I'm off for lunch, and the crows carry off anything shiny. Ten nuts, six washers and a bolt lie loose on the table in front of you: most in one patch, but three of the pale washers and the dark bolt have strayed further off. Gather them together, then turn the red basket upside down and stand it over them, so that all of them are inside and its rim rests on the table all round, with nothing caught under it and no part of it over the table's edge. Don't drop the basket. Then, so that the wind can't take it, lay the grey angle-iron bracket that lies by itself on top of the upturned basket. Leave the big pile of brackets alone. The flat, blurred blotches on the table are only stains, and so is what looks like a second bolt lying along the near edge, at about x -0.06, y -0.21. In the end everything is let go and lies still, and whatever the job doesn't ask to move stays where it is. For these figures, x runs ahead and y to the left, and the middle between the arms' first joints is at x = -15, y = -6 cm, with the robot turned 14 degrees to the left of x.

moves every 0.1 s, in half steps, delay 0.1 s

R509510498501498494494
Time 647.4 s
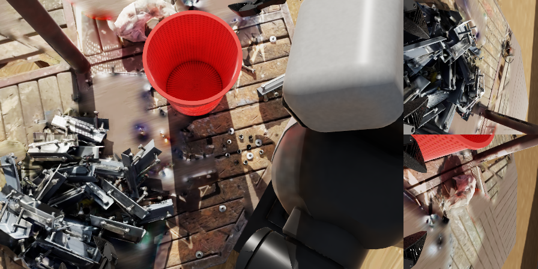C580 R517739393420556521526501597093e627693319 L424743223449558563577498564093e541699199

R520520497500496490494
R536538491500494480480e541476539
R548552487500492473483e548470552
R540546483499490478487
R539544481497490480479
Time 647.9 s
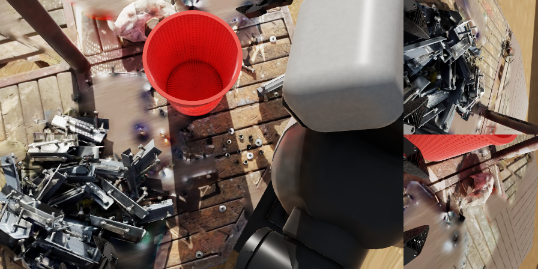C580 R526748392429568518521496598073e633689326 L424743223449558563577498564093e541699199

R547554480498490474483
R546552481498490474487
R545552477497492475482e517482537
R548554477495492474486e516482538
R549554476494490475490
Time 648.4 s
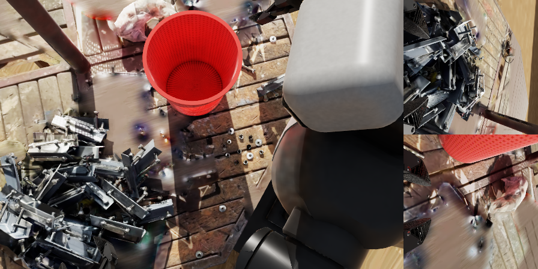C580 R538761389445583512514495599048e637685333 L424743223449558563577498564093e541699199

R547552476494490475492
R551554475495492474494
R544550475495492476500
R524530485495494486500
R518526487496496488500
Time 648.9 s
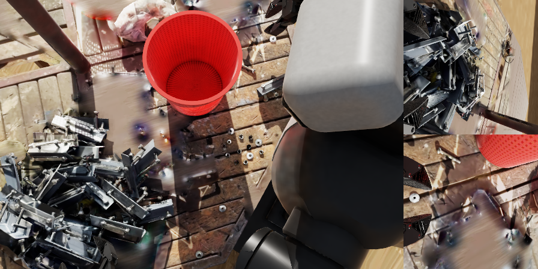C580 R549772384462592505507497600040e638683340 L424743223449558563577498564093e541699199

R522532486498496487500
R521532485496496488500
R517526490497496490500
R511522492497496492500
R508518491498498494500
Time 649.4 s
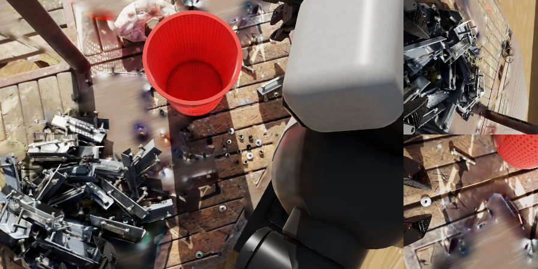C580 R554779382471596502504499600040e636683344 L424743223449558563577498564093e541699199

R507514492
R504514495500498497500
R504516495498498497500
R504516495
R502512496499498498500
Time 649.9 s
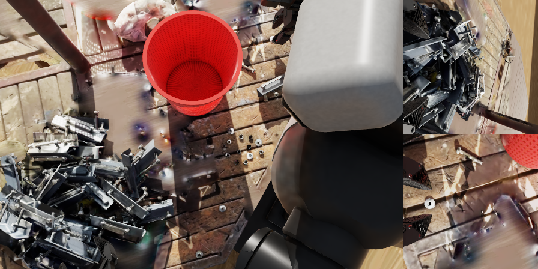C580 R556782381474596501504500600040e635683344 L424743223449558563577498564093e541699199

R501508494
R498502497
R498500497
hold
hold
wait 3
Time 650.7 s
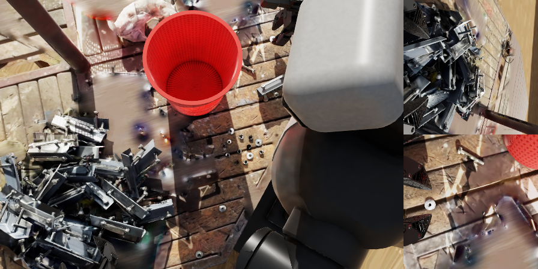C580 R556783380474597501503500600040e635684345 L424743223449558563577498564093e541699199

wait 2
R500506503
R501512504
R501514504
R500514503
R497514502
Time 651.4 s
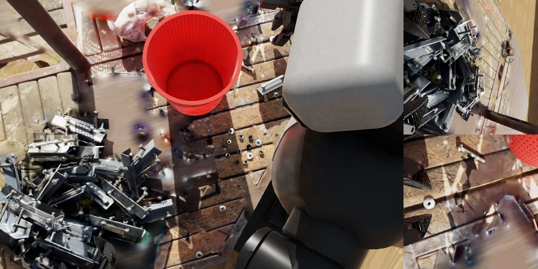C580 R556786382474597501503500600040e634684345 L424743223449558563577498564093e541699199

R497514502
R498512501
R502510499
R500508497
R500508497
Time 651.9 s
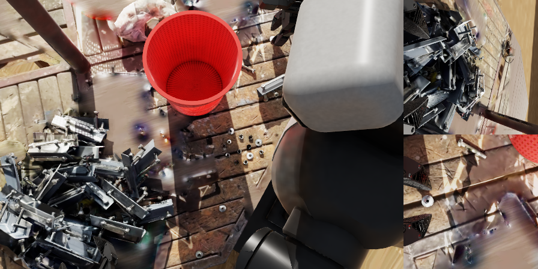C580 R556788382474597501503500600040e633685345 L424743223449558563577498564093e541699199

R500508497
R500508497
R499508496
R499508496
R500508497
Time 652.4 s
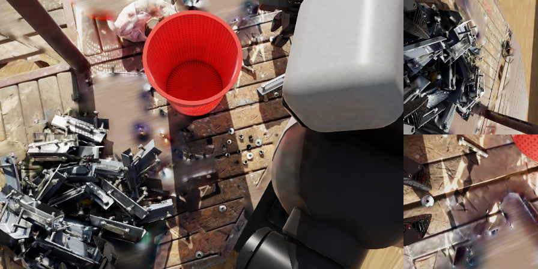C580 R557790382474597501503500600040e633685345 L424743223449558563577498564093e541699199

R500508497
R499508498
R500508497
R500508497
R500508497
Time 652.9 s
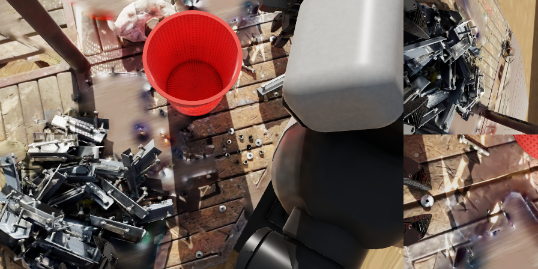C580 R557791382474597501503500600040e632685345 L424743223449558563577498564093e541699199

R500508497
R500508497
R500500500
R500500500
hold
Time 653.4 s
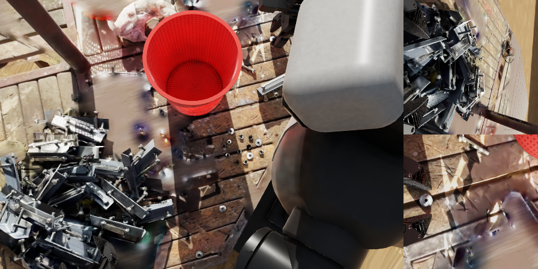C580 R556791383474597501503500600040e632686345 L424743223449558563577498564093e541699199

hold
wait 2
R502502493500500500492
R503502490500500500492
R504502492500500500474
R504502495500500500478
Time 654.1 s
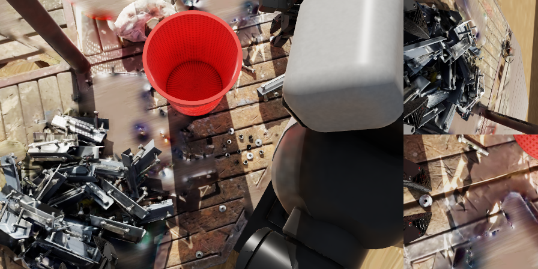C580 R556791382474596501503500600029e632686345 L424743223449558563577498564093e541699199

R505504496500500500484
R507504500500500500493
R507504500500500500493
R507504500500502497493
R506490498
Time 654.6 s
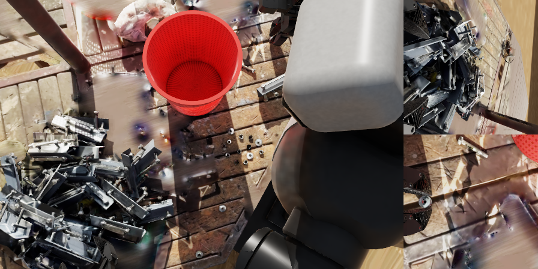C580 R556791382473596501502500600020e633685344 L424743223449558563577498564093e541699199

R505476496500500500490
R489454476499498506490
R484438465500500507490
R473448450500498513490
R472466446500498513490
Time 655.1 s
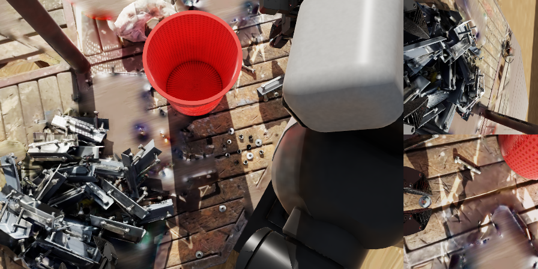C580 R552781373469595500500500600020e636684341 L424743223449558563577498564093e541699199

R477474442500500510490
R484484462
R484490452496498505490
R478486444498498507490
R475484429497496510490
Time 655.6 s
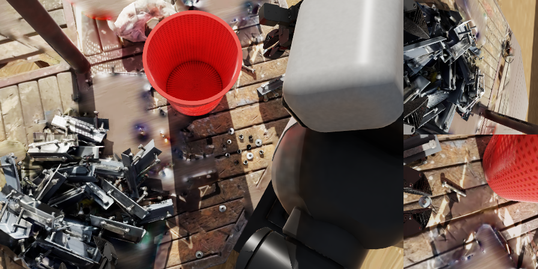C580 R547776361463593499499501600020e639683334 L424743223449558563577498564093e541699199

R484490452498498507490
R486494451498498504490
R479494441498498507490
R476494423496496508490
R486496451
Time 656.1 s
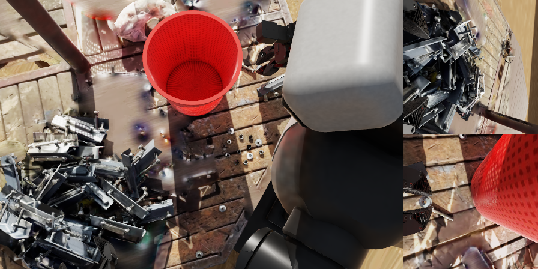C580 R541774347457590496497503600020e640683328 L424743223449558563577498564093e541699199

R485498449496498505490
R482502439496498505490
R480504423496496505490
R485502449
R489508448495498504490
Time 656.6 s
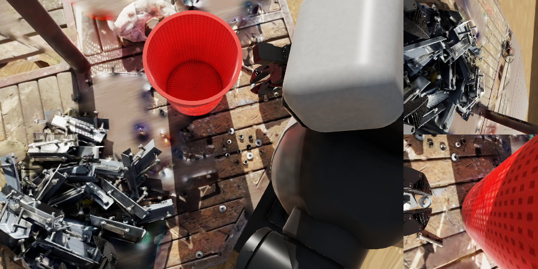C580 R537774333454588493494505600020e640684323 L424743223449558563577498564093e541699199

R486514441495496504490
R487520425494496502490
R489512451
R488516454497498500490
R487524455497496500490e486512501
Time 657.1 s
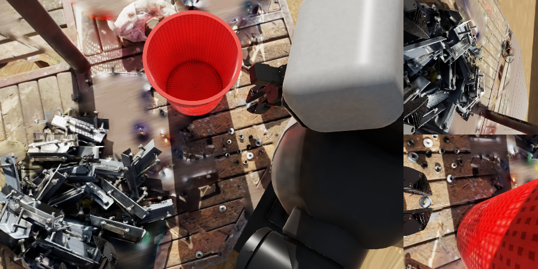C580 R534778320453588490492507599020e638685319 L424743223449558563577498564093e541699199

R488524450496496501504e487510502
R491518464
R495520474497498500490
R495522484
R494522489498500501504
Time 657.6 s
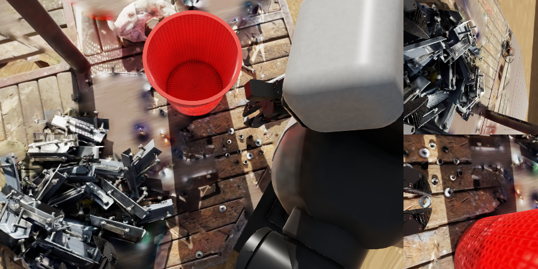C580 R532784312454588486489510599020e635687319 L424743223449558563577498564093e541699199

R496516488e494506512
R497514490500500500490e495504516
R498512497
R498510497500500500504
R497512500
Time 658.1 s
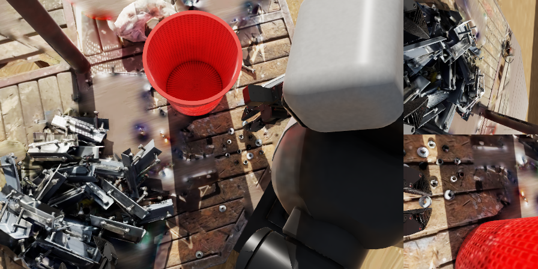C580 R532788310454588486489510599020e634689320 L424743223449558563577498564093e541699199

R496512498498500501490
R496506498498500501514
R499502498500500500513
R497498500500500500510
hold
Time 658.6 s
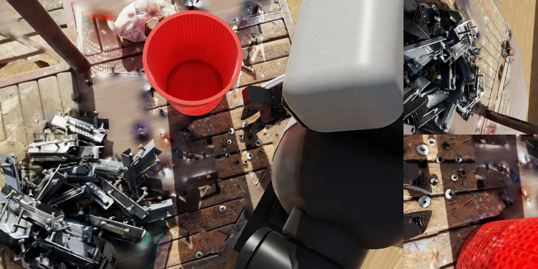C580 R532790310454588486489510599030e633689320 L424743223449558563577498564093e541699199

hold
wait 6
R500486503
R501474504501502502500
R503456530502508503500
R510446557506514501500
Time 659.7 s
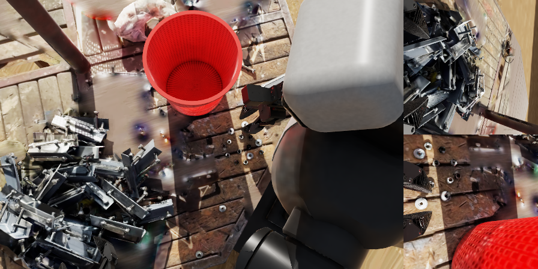C580 R531784310452587486490511599031e635688320 L424743223449558563577498564093e541699199

R504452579510518503500
R503466578508518504500
R508474578507518502500e514488505
R508486554506512501500e510492510
R508492558507514500507
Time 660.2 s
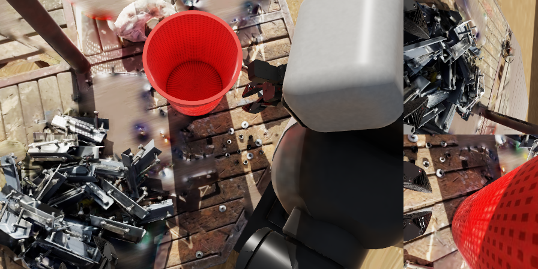C580 R531775326449586497503505600031e638685319 L424743223449558563577498564093e541699199

R508492571506518501507
R506490585506522501505
R507494557506514501500
R507504557504514499500e499502508
R509516570503520498500e492508509
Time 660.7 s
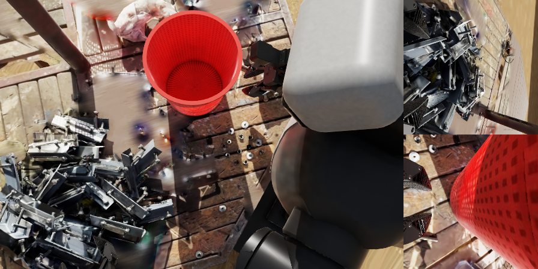C580 R531773338448585506517503599037e638685317 L424743223449558563577498564093e541699199

R510518587506522498500
R506510558504516499500
R504518542502512499500
R505528536502512499500e492508516
R507528540502510499500e494506522
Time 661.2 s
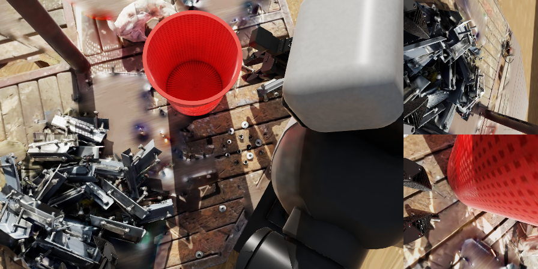C580 R532778350450586514530501595037e635687318 L424743223449558563577498564093e541699199

R508522534503506498500
R505516531502508499500
R505512526502506499500
R504512522e500500520
R503512518e501500524
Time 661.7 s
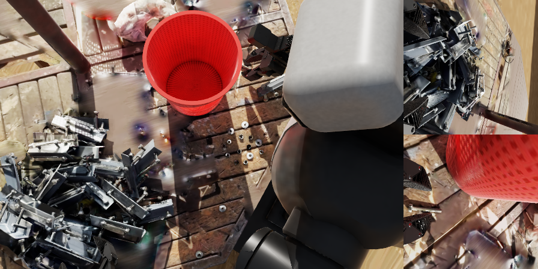C580 R533783355452586516534501594037e634689320 L424743223449558563577498564093e541699199

R504516512502502499500
R501516504
R501512504
R501506502e502498513
Re502498513
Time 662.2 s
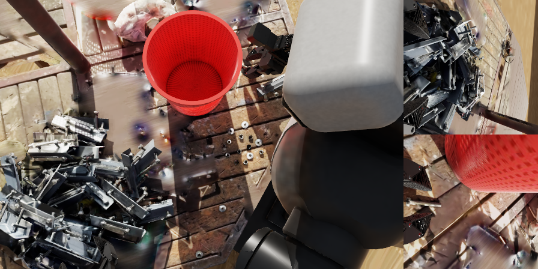C580 R533786357452586517535500594037e633689323 L424743223449558563577498564093e541699199

hold
hold
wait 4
R501506502500506500500
R503512500500510500500
R503514498500510500500
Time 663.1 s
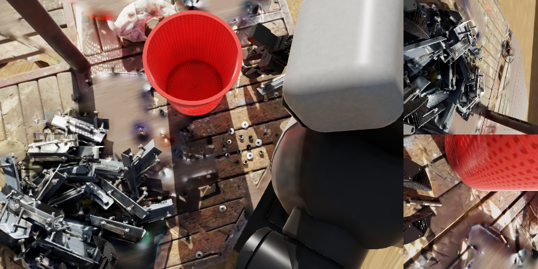C580 R534787357453586519537500593037e633689323 L424743223449558563577498564093e541699199

R506514501500510500500
R506514501500512500500e500500503
R507516502500512500500e500500507
R504512499
R502508499
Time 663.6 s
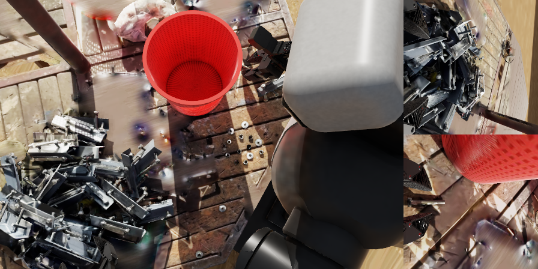C580 R535790357455586523545500589037e633689322 L424743223449558563577498564093e541699199

R499506498
R499506498e500500517
R499506498e501498522
R500508500
R500500500
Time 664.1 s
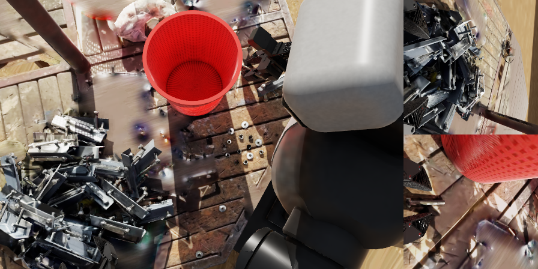C580 R533791357454586523545500589037e633689324 L424743223449558563577498564093e541699199

R500500500500500500500
hold
hold
hold
hold
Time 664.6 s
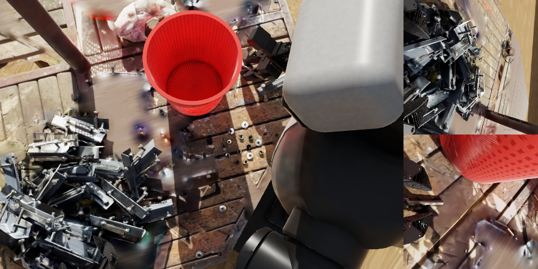C580 R533791358454586523545500589037e632690324 L424743223449558563577498564093e541699199

R504502499500500500495
R509502498500500500495
R509502498500500500464
R507502500499500498466
R508504501500500497477
R508504504500500497494
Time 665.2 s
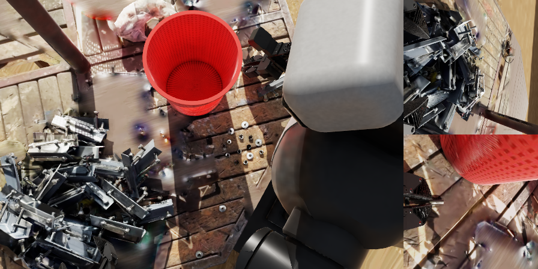C580 R533791357453585523545501589007e633689324 L424743223449558563577498564093e541699199

R508504504500500497494
R508504504500500497494
R507490502
R508476501
R503448488501494502494
R506430478501486502494e538468521
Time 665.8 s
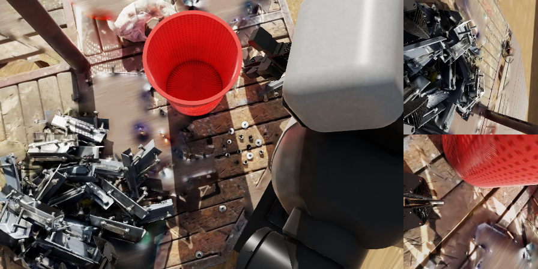C580 R534786354453586521543501591007e635687326 L424743223449558563577498564093e541699199

R506430454501476502494e541462532
R502436439502468503494
R499452424500466503494
R497464428500468500494
R496478448500478500494
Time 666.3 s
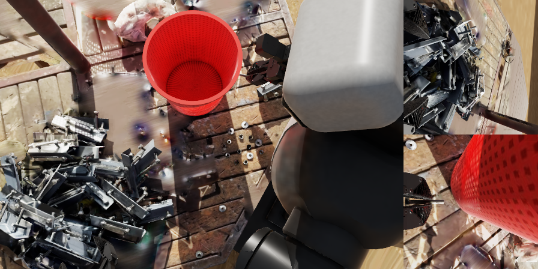C580 R534772340448585509518500598007e642680333 L424743223449558563577498564093e541699199

R488484447501476502494
R481484437504468502494
R484486455501478502494
R480494455501476502494
R474500442503468500494
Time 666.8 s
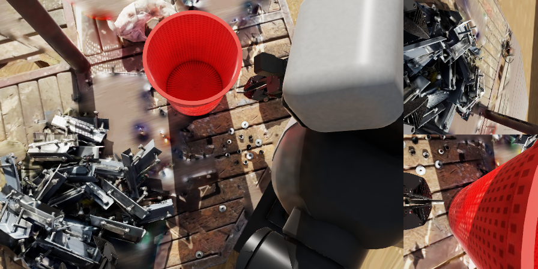C580 R531769328446584499497499600007e640681341 L424743223449558563577498564093e541699199

R466506433504464502494
R462512436504464502494
R477508462503478500494
R474512465504478502494
R468524454506470501494
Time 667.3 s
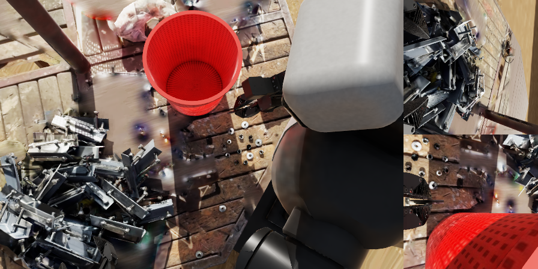C580 R524771314447584487471496595007e629686348 L424743223449558563577498564093e541699199

R474516465503478500494
R468518467503480500494
R462528456504472502494
R465522463504478502494
R470524473503482500494
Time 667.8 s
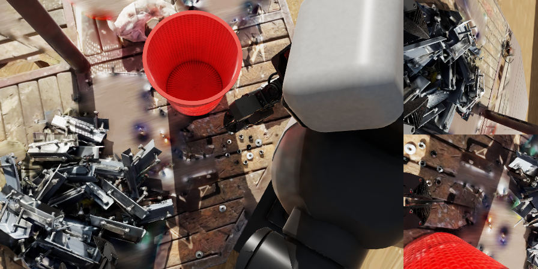C580 R517778304450584479451493587007e617691351 L424743223449558563577498564093e541699199

R471528471501482502494
R471526474502482503494
R483518483503488500494
R487516490
R491518492500496500494
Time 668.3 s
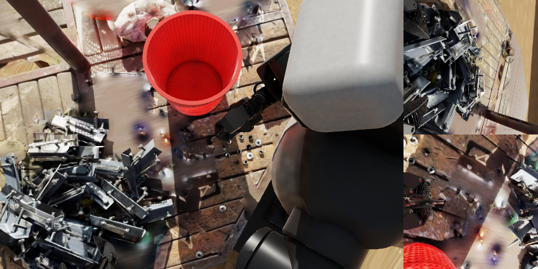C580 R512784299453584475441491580007e609694352 L424743223449558563577498564093e541699199

R494518492
R492514496
R492512496498498501494
R495508496
R496510498
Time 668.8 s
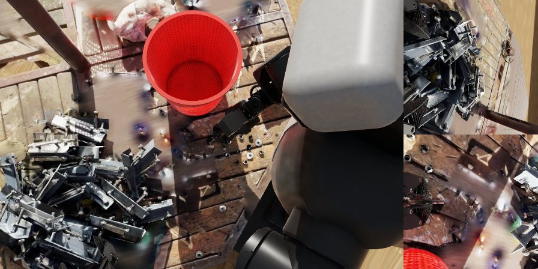C580 R511788298454584473439492579007e607695351 L424743223449558563577498564093e541699199

R495512496
R496510498
R497502500501498502519
R496498498501498502519
R496498498500500500516e503504490
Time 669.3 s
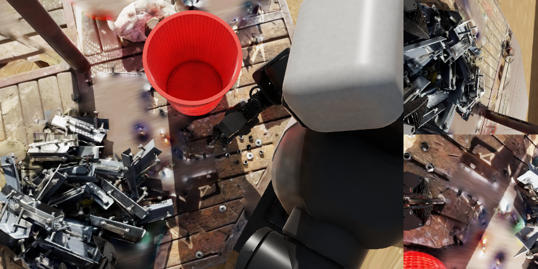C580 R511790298453584473438491578019e606695351 L424743223449558563577498564093e541699199

R497498500500500500507e503504490
R497498502
R493498508
R493498508
R493498508
R493498508
R493498508
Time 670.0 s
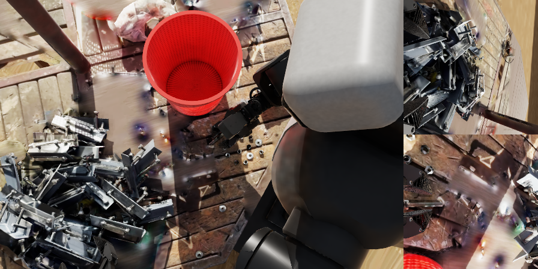C580 R511790297454584472438491578025e607696350 L424743223449558563577498564093e541699199

R495498504
hold
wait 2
R500486503 L513508500496502498500
R502474503 L526516498492506496500
R515470517495500504500 L547528500487510492485e527478453
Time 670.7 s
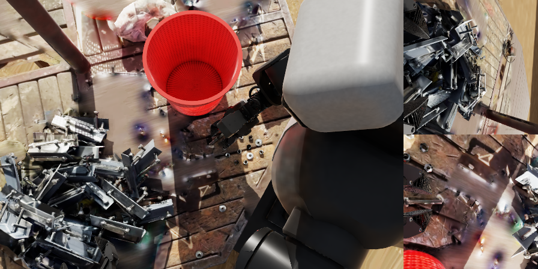C580 R511787298453584473438491578025e608694351 L427745223451561562578499563093e543698197

R527470527494500505500 L560536498483512490485e534470438
R533478535495500504500 L565538497482514489488
R535480537490500507500 L563536498482514489483
R541486549488500507500 L565534497481514491487
R550494560489498506500 L569536499481514491490e526464451
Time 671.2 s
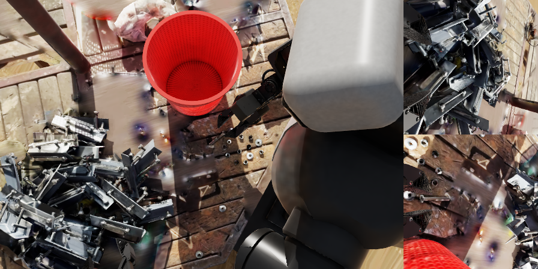C580 R518781306448578465438494579025e617687359 L442754221462574556584501554070e550692188

R534498542495498504500 L546524501488510494500e514468452
R532498546495498504500 L548524497487512492488
R527484547490496510500 L558530494484514492488
R538492571492496509500 L568534495481514491491
R527496547494498505500 L548522497488510494500
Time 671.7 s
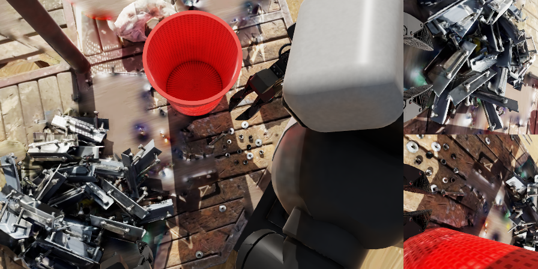C580 R525777317443570456436496577025e624677368 L456761220473583548589503545055e555686180

R520494550496496505512e514478512 L547520500488510494489e506472468
R514480552491494512512e512476513 L557528493484514495490e508466464
R520484575494494512509 L572532494481516491492
R516492553498496507500 L549522496488510494500
R505488551499496508520 L547520500489510496494
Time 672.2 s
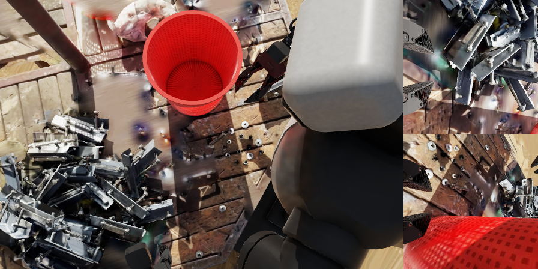C580 R529773330440563450433494574036e626671372 L469767219482590540593503536045e558680174

R498474554495492514520 L558526492484514495495
R496476575496492515515 L572530494483516490500
R493484555498496511506 L548518497489510496500
R487484550500496510519 L548518497489510496500
R480470550496492515518 L560524490484514495500
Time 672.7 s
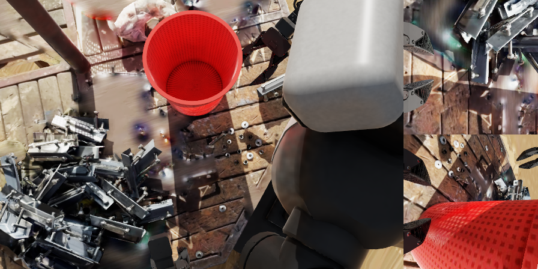C580 R529767340438553442428490568059e624671373 L481773216489595529597503526041e560675171

R471466569499492518514 L571528492482516493500
R478480548501496512506 L550518498491510494500
R473478547502496513516 L542522499491508494500
R468466551499492518515 L541532492488510497500
R459464565500494520511 L551538495489512496500
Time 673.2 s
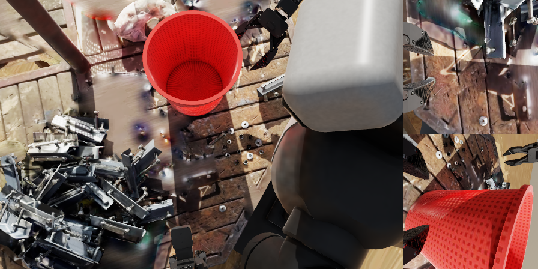C580 R524760353436543436424481563083e618675373 L494779214496598518599502516041e561673169

R470478544502498513505 L534524495494506495500
R473480535503498510506 L518516497
R477476532501494512506 L506514498497502500500
R470476537501498512505 L504514499
R473480530503498510500 L503510500
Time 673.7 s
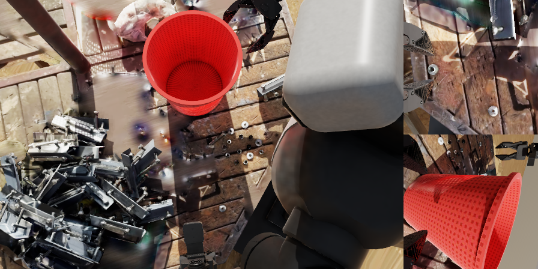C580 R519755361435537434424473559092e609681372 L499784213498599515599500512041e560673169

R479484523502498509500 L502508499
R481486521500500507500 L503508500
R485488516 L503506500
R486488515501500504500
R488488514499498506500e477512492
